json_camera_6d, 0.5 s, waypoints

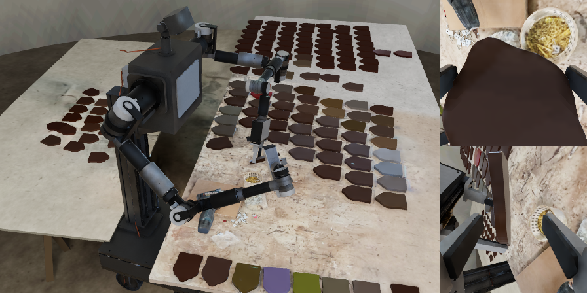R 198 63 1803, -2 -7 100, 28 96 7, 46. L 153 47 1893, -11 97 20, 31 -16 94, 82. Camera 1267, 0 -83 -56
{"right": {"position": [0.198, 0.063, 1.803], "rotation": [0.960, -0.280, -0.005, 0.280, 0.957, 0.074], "gripper": 0.046}, "left": {"position": [0.153, 0.047, 1.893], "rotation": [-0.945, -0.168, 0.281, 0.308, -0.162, 0.938], "gripper": 0.082}}

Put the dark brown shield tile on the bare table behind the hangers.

{"right": {"position": [0.201, 0.044, 1.825], "rotation": [0.951, -0.310, 0.010, 0.309, 0.949, 0.059], "gripper": 0.045}, "left": {"position": [0.153, 0.045, 1.891], "rotation": [-0.945, -0.168, 0.281, 0.308, -0.166, 0.937], "gripper": 0.049}}
